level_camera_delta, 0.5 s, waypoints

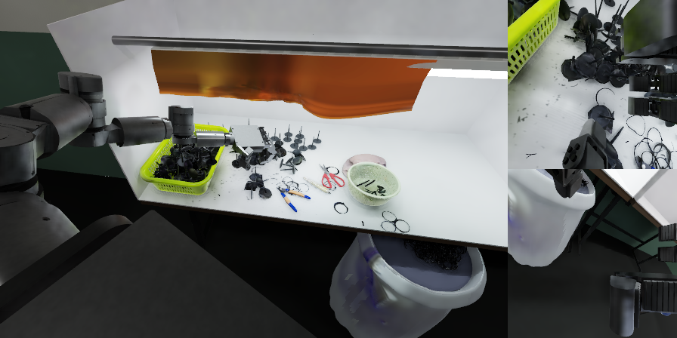R 614 665 15, 28 67 69, -90 -7 43, 124, tips -61 -28 152, -103 -169 146, -78 -189 142, -6 -90 64. L -2 604 687, -13 99 -1, 70 10 70, 46, tips -57 83 128, -64 134 124, -42 161 129, -11 105 32. Base. Head 37 43. Camera 680, 0 68 73, 100 1 0

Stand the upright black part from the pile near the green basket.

R500500500500500500501t500500500i500500500m499499500 L501510496502510501504t500500500i501499499m501498500r500500500 B500500500 E499500
